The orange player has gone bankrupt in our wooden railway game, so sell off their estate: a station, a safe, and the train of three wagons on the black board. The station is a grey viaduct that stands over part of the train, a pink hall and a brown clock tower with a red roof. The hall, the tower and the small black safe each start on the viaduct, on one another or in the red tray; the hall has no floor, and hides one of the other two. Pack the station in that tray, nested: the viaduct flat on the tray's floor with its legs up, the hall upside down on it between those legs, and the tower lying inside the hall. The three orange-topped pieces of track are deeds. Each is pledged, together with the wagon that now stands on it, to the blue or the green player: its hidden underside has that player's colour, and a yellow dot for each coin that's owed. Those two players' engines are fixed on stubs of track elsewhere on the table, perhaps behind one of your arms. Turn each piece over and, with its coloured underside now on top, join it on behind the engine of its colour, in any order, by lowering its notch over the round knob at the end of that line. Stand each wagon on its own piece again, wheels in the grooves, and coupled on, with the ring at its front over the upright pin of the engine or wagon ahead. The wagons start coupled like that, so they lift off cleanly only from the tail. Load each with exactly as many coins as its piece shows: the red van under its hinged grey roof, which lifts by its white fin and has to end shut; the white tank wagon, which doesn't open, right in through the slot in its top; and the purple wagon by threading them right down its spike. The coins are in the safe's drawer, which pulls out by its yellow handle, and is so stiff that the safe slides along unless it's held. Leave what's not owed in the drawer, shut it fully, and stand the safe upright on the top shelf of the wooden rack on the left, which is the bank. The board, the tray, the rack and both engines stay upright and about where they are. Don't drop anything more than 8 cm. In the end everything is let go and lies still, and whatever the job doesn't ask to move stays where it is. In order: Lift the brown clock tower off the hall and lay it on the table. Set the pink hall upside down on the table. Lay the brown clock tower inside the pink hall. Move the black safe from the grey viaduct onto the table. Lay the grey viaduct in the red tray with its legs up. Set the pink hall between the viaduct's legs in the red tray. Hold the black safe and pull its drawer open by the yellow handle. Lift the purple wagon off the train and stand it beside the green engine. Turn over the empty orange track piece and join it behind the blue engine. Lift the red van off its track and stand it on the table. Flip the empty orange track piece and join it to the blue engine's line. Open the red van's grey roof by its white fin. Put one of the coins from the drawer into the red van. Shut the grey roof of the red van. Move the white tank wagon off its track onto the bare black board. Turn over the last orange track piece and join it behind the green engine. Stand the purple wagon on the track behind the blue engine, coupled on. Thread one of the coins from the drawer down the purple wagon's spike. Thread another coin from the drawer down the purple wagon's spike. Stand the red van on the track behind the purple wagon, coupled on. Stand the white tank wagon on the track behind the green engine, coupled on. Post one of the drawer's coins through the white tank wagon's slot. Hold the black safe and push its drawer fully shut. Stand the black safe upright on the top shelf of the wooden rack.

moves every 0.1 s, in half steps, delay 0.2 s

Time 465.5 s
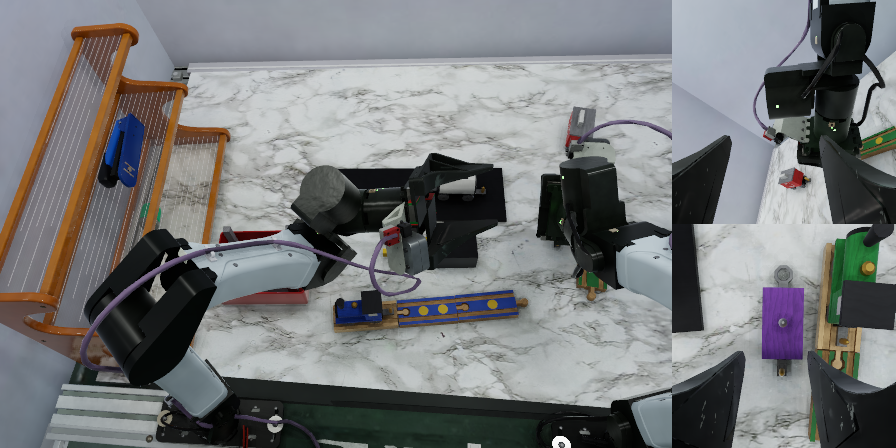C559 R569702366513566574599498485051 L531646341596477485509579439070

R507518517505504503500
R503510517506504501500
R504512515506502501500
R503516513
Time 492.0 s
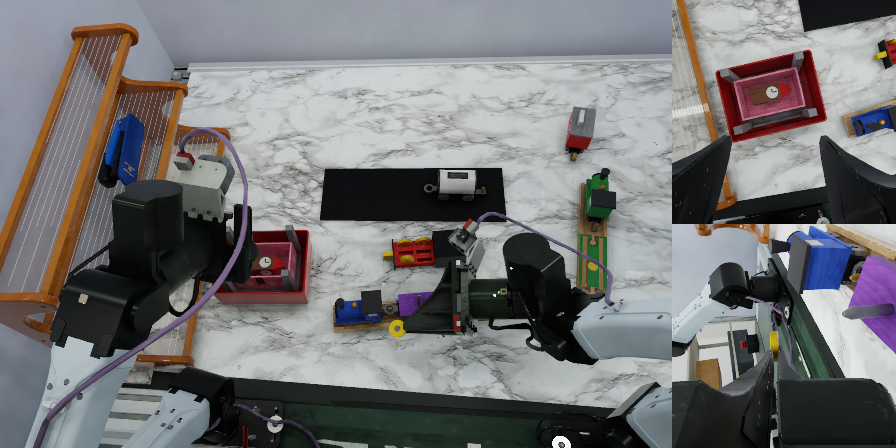C559 R501691318405527514529595514005 L442663341519564574597501474070

R492474507505500507496
R494474508505500507496
R494474508505500507496
R494474508507500508496
R494474508507500508496
R494474508507500508496
R494474508505500507496
R494476508505500507496
R494476508505500507496
R494476508506500505496
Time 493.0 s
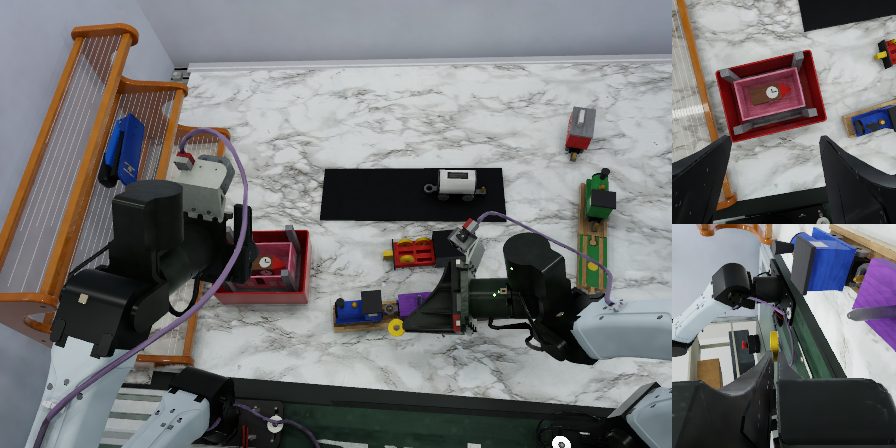C559 R501690318405526514528595514005 L442663341519564574597501474070

R494478508506500505496
R494478508506500505496
R494478508506500505496
R494478508506500505496
R494478508506500505496
R494478508506500505496
R494478508506500505496
R494478508506500505496
R495478506506500505496
R495480506506500505496
R495484506504500504496
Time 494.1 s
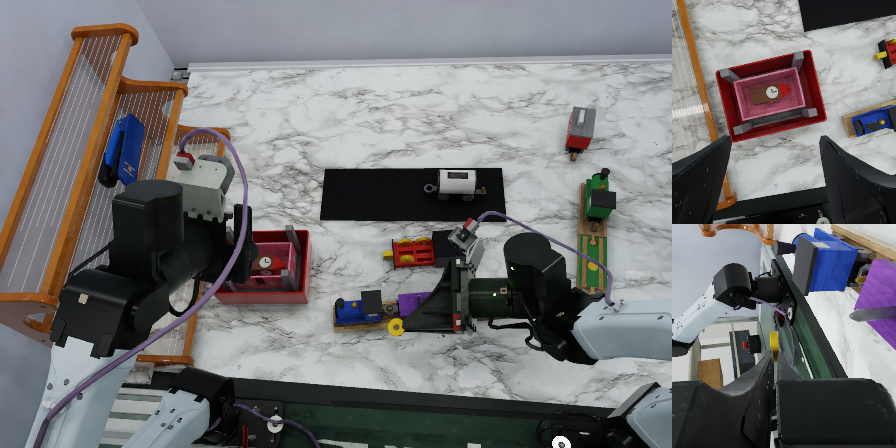C559 R501690319404525515527595515005 L442663341519564574597501474070

R496490504
R496492504
R496494504
R496494504
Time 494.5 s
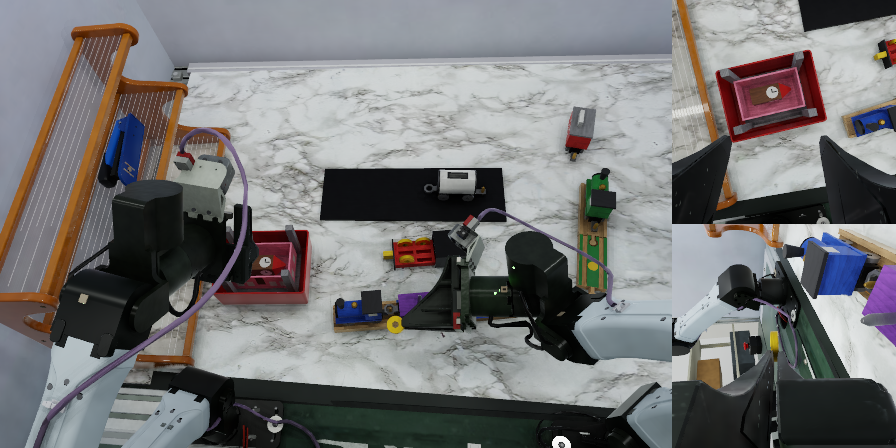C559 R501688319404524515526595516005 L442663341519564574597501474070

R498494504
R498498504
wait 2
R512498524
R528498547503500499496
R543504562
